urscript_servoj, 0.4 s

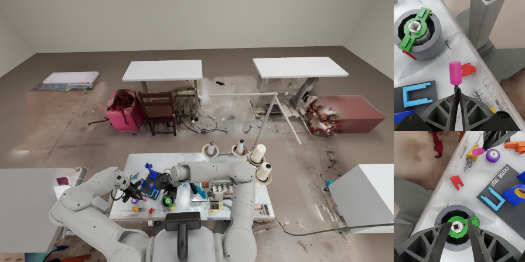R joints 8 -71 -15 -102 59 39 35, 313 143 197, -10 47 -88, 94 32 6, 24. L joints -44 -40 87 -94 -39 -36 -49, 314 304 132, -21 -41 -89, -86 51 -3, 4. Camera -71 -56 1216, 66 -2 -75, -5 -100 -2
servoj([0.1346, -1.2320, -0.2671, -1.7840, 1.0329, 0.6740, 0.6111]) # right
rq_move(181) # right
servoj([-0.7618, -0.6912, 1.5238, -1.6326, -0.6739, -0.6359, -0.8593]) # left
rq_move(243) # left

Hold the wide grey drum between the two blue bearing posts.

servoj([0.2084, -1.4381, -0.4310, -1.6051, 0.5612, 0.2220, 0.9700]) # right
rq_move(177) # right
servoj([-0.6655, -0.5424, 1.4779, -1.5202, -0.0810, -0.7717, -0.6773]) # left
rq_move(255) # left
